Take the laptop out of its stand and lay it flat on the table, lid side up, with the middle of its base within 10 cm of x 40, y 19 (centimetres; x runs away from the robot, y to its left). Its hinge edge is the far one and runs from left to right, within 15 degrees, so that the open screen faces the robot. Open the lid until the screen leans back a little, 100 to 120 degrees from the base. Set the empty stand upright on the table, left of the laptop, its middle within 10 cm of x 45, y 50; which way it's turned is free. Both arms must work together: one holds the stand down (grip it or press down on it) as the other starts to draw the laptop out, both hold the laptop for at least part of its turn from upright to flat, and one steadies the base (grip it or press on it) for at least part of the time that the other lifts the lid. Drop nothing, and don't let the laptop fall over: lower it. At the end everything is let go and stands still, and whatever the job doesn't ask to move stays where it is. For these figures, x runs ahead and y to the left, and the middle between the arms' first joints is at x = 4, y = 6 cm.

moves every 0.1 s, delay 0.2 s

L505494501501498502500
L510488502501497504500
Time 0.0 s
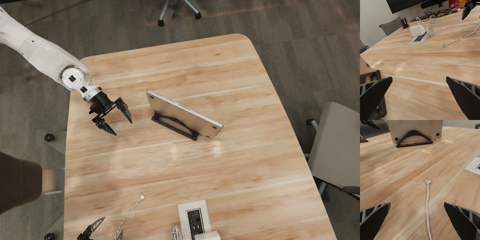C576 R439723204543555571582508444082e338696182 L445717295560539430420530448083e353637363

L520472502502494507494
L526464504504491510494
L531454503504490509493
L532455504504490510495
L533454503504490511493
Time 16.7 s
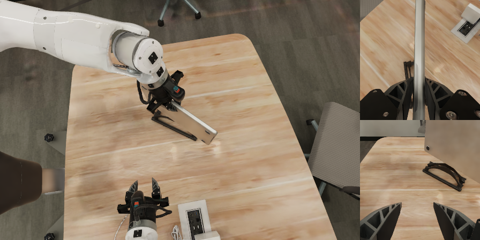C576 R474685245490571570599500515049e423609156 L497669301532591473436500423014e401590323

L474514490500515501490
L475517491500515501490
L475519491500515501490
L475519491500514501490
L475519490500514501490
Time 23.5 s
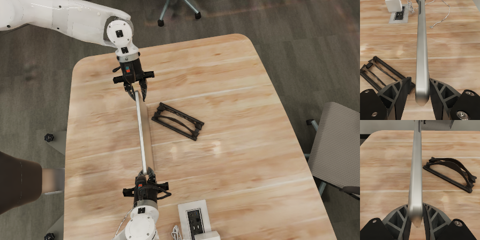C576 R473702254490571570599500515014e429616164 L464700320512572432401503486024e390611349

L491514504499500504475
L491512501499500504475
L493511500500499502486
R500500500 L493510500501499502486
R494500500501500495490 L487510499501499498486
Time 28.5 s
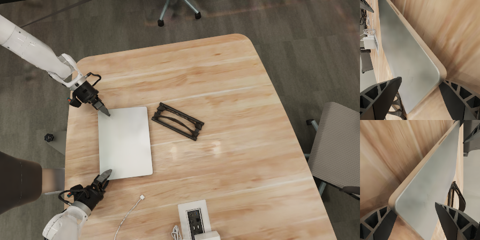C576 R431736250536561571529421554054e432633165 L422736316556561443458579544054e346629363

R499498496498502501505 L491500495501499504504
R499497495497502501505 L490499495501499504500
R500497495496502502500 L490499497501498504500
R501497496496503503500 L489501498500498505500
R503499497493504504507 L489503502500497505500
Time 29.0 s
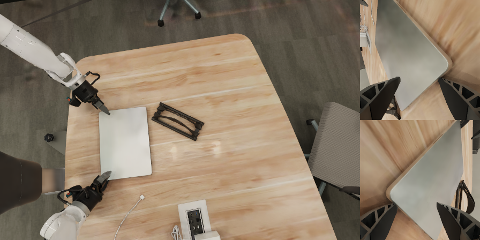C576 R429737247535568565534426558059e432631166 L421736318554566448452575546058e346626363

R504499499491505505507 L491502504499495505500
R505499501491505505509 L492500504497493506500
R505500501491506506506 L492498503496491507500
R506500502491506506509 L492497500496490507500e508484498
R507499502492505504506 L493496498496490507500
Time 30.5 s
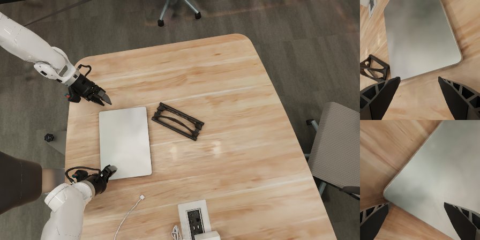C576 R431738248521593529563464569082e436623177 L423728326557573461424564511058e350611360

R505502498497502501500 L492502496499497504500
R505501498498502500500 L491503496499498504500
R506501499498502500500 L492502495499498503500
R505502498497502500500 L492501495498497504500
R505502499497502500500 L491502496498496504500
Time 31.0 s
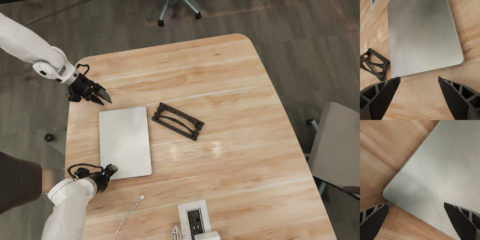C576 R431738248519595524566470569082e436621181 L423726326557574464422562505058e350608359

R505502498497502501500 L492501496499496504500
R505502498497502501500e501495509 L492502496499496505500
R505502498497502501500e501494510 L492501496499497504500
R506502497497502500500 L492501496499497504500
R506502497497502500500 L492502496499497504500
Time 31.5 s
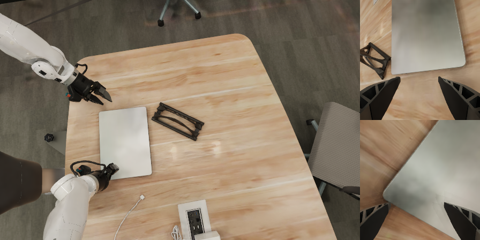C576 R431739248516597518568476569082e436620184 L423724327556575466419559497058e350606358

R505502498 L492504496499499503500
R505501498 L491505495
R504501498 L491505496
R504501498 L491505496
R504501498 L491505496
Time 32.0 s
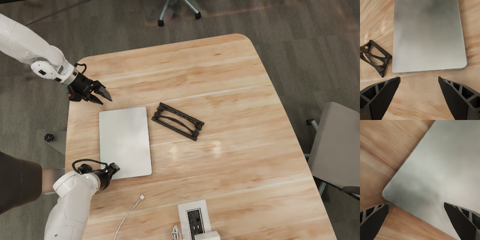C576 R431739248515598516570478568082e437619186 L423724327556576467418557494058e350605358

R504501498 L491505496
R504501498 L492505496
R503501498 L494504497
R502501498 L496503498
R501501499 L496503498
L496503498
L496502498
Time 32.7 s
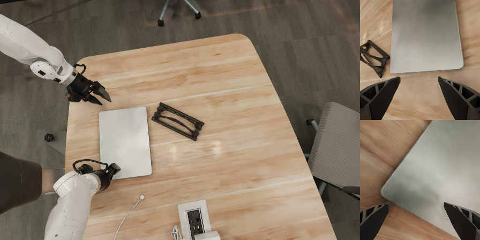C576 R432739247516597516570478568082e437619186 L422724326555577467418557494058e350605358

L498501498
hold
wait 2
L505499498499497501500
L512497497498495502500
L524492494496492503500
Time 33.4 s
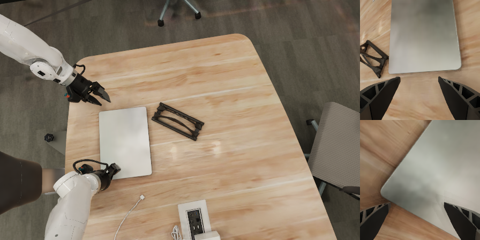C576 R432739247516597516570478568082e437619186 L422725326554577468417555492058e350606358

L533489493495489504500
L525490494496493502500
L526490495496493502500
L531491496495489505500
L531489495496491503500
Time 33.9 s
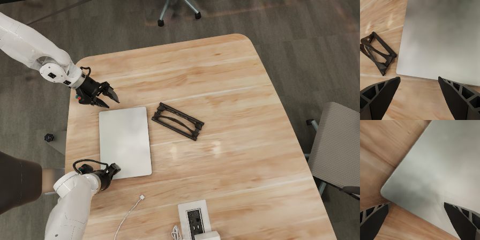C576 R432739247516597516570478568082e437619186 L433722323553580470415547475058e349613360

L531489495496491502500e500532506
L534489494494488504500e494558506
L530489494495490503500
L533489494494489502500
L537490492492487503500
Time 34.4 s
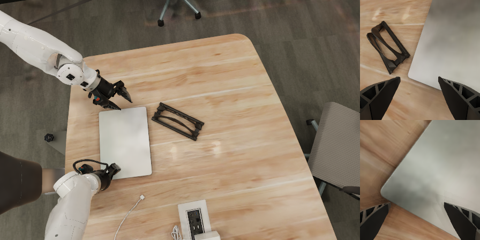C576 R432739247516597516570478568082e437619186 L448718321550583474417537458058e349635362

L533491488492490502500
L531496492495491503500
L534500494495488505500
L529500492495490504500
L529500492495491504500
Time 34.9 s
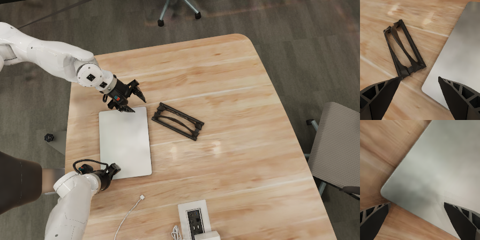C576 R432739247516597516570478568082e437619186 L464715318549584477426526437058e357664356

L533501493494489505500
L530500494495491504500
L529501493495491504500
L532501494495489505500
L527502501498490506500e534461505
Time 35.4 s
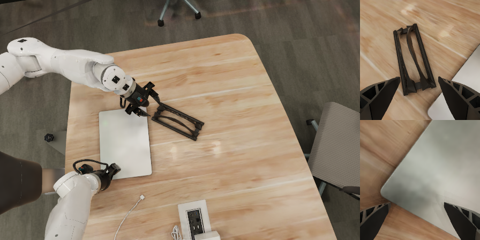C576 R432739247516597516570478568082e437619186 L479715313547585476437513423058e374668350

L523503504499491505500e528472499
L520503501499492504500
L517502498498494503500
L513501499498496502500
L511501500499496502500
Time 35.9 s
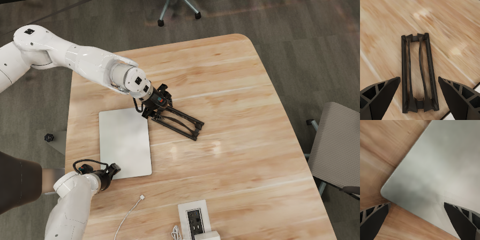C576 R432739247516597516570478568082e437619186 L491715312543587478449504414058e388656350

L508501500499497501500
L507500500500498501500
L506501500499498501500
L506500499499498501500
L506500500
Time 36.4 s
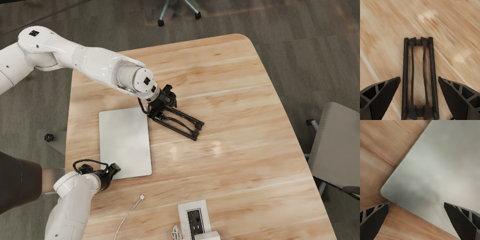C576 R432739247516597516570478568082e437619186 L495716311542588479453501412058e393654347

L507499500500498501500
L505500500
L502501501
hold
hold
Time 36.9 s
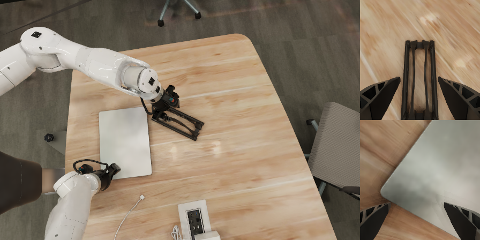C576 R432739247516597516570478568082e437619186 L497716311542588479455500411058e396653346

hold
L501503500
L502506499
L504512497
L505517497
L505519496
L504520496
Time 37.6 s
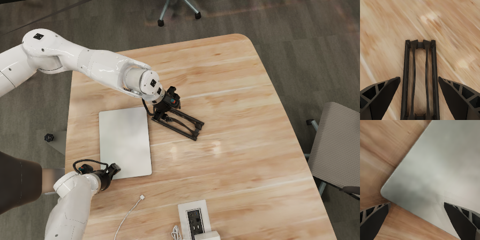C576 R432739247516597516570478568082e437619186 L499720310542588479455500411058e397654344

L503518497
L502517499
L501513500
L500510500
L500505499499500500460e499508497
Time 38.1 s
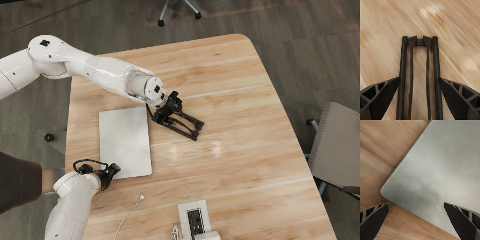C576 R432739247516597516570478568082e437619186 L500728309542588479455500411058e399657341

L500503499499500500460e498507498
L500501499499499500460
L500500499500500500464
L500496499500501500464
L500493499500502500464
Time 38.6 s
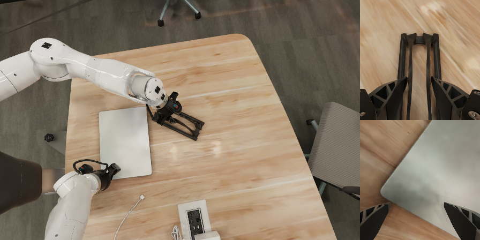C576 R432739247516597516570478568082e437619186 L501730309542588479456500410036e398658341

L498487504500504500490
L496483509500505499490
L492483521501505499490
L487485527501505499490
L485487532501505499490e481494517
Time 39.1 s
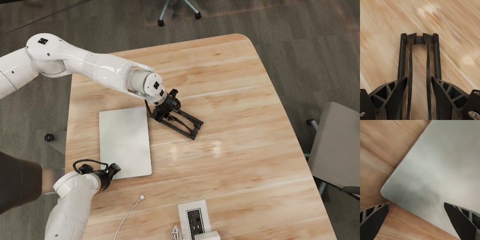C576 R432739247516597516570478568082e437619186 L498724312540588475449499414036e396655344

L483489531500505500490e480498515
L488492521
L487494521500502499490
L481496523500505499490
L481497527501503500490
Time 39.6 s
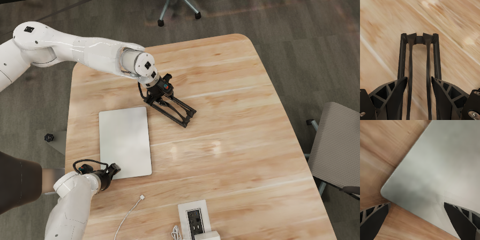C576 R432739247516597516570478568082e437619186 L490720325538588473443499418036e388652351

L480497525500503499490e480500510
L478497524500504499490e477502510
L477499526500503500490
L479497525500503499490
L477499527500503499490
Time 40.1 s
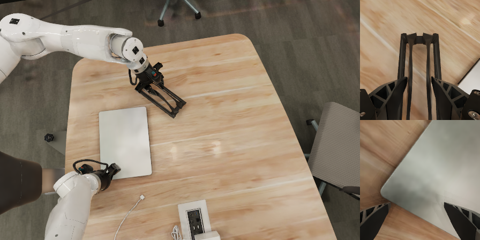C576 R432739247516597516570478568082e437619186 L479720339536588470437500422036e378650357

L476500527500504500490
L475500526500504500490
L475501527501503500490
L477502525501502500490e483499504
L476503521500503500490e483500503
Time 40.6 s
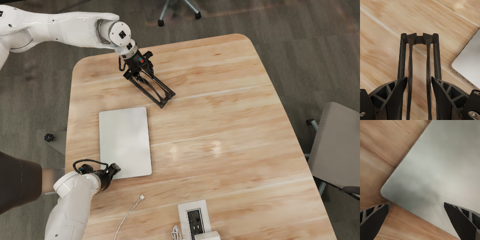C576 R432739247516597516570478568082e437619186 L466720352535588468432500427036e368647360

L474504521500504500490
L482503516
L481505514500503500490
L474507514500506499490
L473511517500504500490
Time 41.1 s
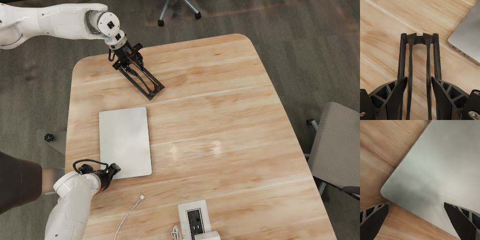C576 R432739247516597516570478568082e437619186 L456722360532588465427500432036e361645362

L478511513500503501490
L488512507
L494511504
L498509501
L500508500
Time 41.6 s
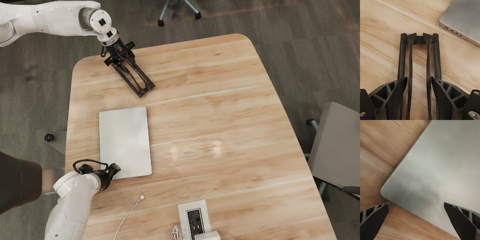C576 R432739247516597516570478568082e437619186 L446728366530588464424500435036e357644363

L501505499500500499522
L501502499500500499522
L499500499500501500518
L500498500500502500500
L500490500503506499500
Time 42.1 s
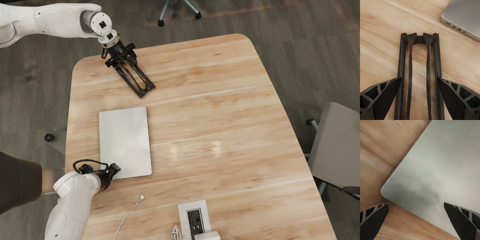C576 R432739247516597516570478568082e437619186 L446730365530588464424500435056e357644363

L501483500505509498500
L500477496506513497506
L498475493507516497506
L492482481508517497506
L487490472508517497500
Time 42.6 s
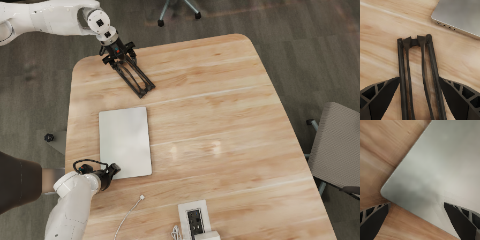C576 R432739247516597516570478568082e437619186 L445722364526591467413507451062e355641363

L483498466507517497500
L482501467506515498500
L485502473505511499500
L486502473505511498506
L483503470506513498506
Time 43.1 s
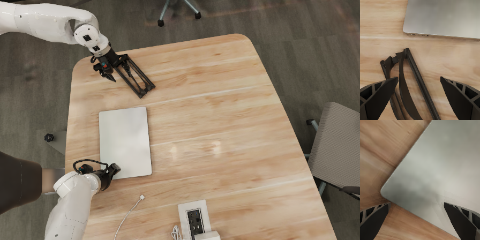C576 R432739247516597516570478568082e437619186 L438720350523593472404517477065e348636363

L486503475505511499500
L487507476505512499500
L486511473507516498500
L485515471507518498506
L486517474507517498506
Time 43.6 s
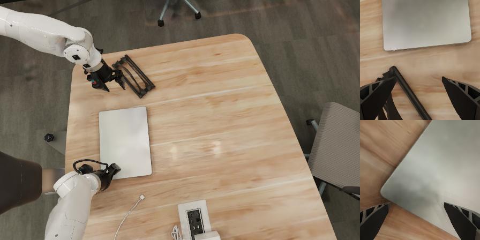C576 R432739247516597516570478568082e437619186 L432723337520596478402521503070e345634363

L487517476507516498506
L489515477506515498500
L492511483504511499500
L493509486503508499500
L494508488503508499500
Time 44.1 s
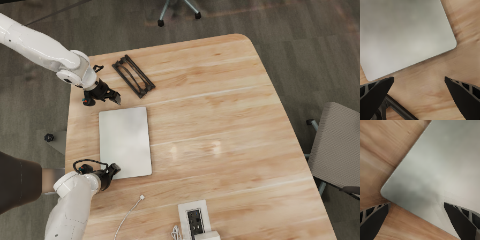C576 R432739247516597516570478568082e437619186 L426731327519597485408523531078e346635363

L494508488502507499500
L496506490502506499500
L496505492501504500500
L497503494501503500500
L497503495501503500500
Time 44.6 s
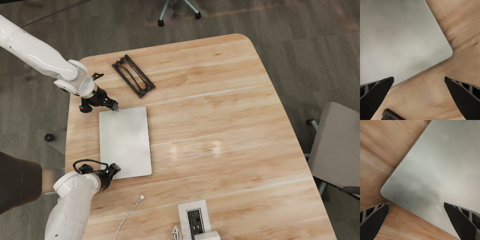C576 R432739247516597516570478568082e437619186 L424734323520597488412523541078e347637363

L497503494501503500500
L497504494501504500500
L497504494501503500500
L498502496
L499500498
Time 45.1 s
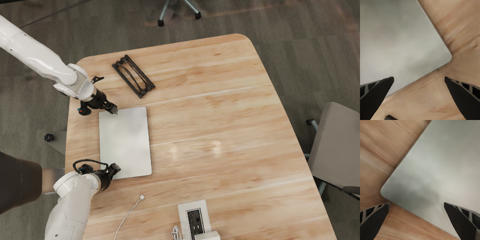C576 R432739247516597516570478568082e437619186 L423736321520597489414522546078e348638363

hold
hold
R500500501 L500504496
R500500502500502500500 L500508494
R500500504 L500510492
R499500506 L501508493
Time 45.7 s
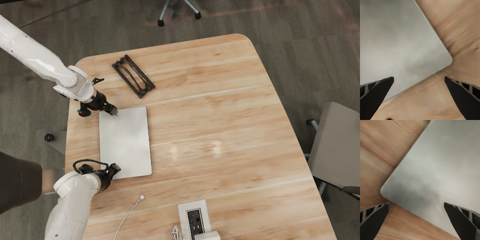C576 R433739247516597515570478567082e437620186 L423737319519597489415522547078e349639363

R499499508 L501504490
R498499509 L501502489
R498498509 L501499487
R498497510e500494513 L501498484e501512498
R497496511e499492512 L501496483e500511498
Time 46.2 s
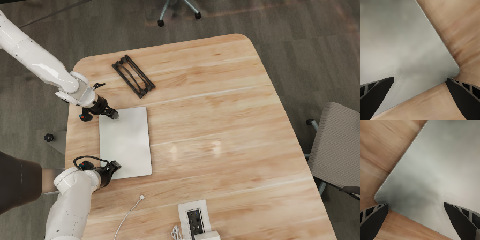C576 R432739250517598514571478567082e437620188 L424739317519598491414521546079e352642363

R498495512 L501495481497502499500
R498491512503499500500 L501492482497503499500
R499487512503499500500 L501488482496503499500
R500480513504499500500 L503481483496503499500
R501475514504498500500 L504476484496503498500
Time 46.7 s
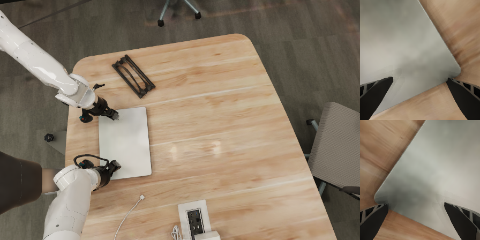C576 R432738249516598511572480566083e436617191 L424738316518598493413520546081e351644363

R503472514504498499500e493474501 L506472484496503498500
R505470515504498499500e491472501 L507471485497503499500
R507470515504498499500 L509470485497503498500
R508469515504498499500 L510470485496503498500
R505479515504498499500 L507480485496503498500
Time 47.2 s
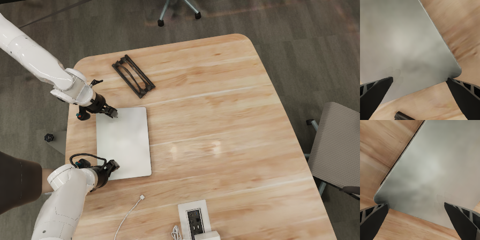C576 R434726249516598511573481566083e434608189 L426726317518598493413519546081e351641363

R502490514505498499500 L504491485496502498500
R500494514505498500500 L501496484496502498500
R500495514504498500500 L501496484497503498500
R500495514504498499500 L500496484497503499500
R500495514504498499500 L500496484496503499500
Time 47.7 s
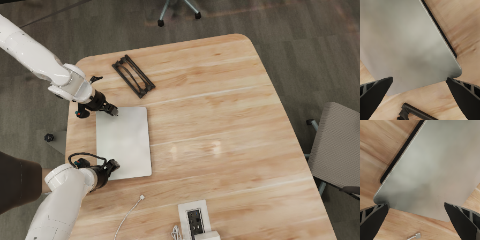C576 R435722250516598511573481566083e432604188 L427722317519598493413520546081e350640363

R500495514504498499500 L501497484496503499500
R500495514504498499500 L501497484496503499500
R500495514504498500500 L501497484496502499500
R500495508504494499500 L499496489494503496500
R500495502505491499500 L498496493492504493500
R500496497504491499500 L495498497493504492500
R500497492502491499500 L494500503494503493500
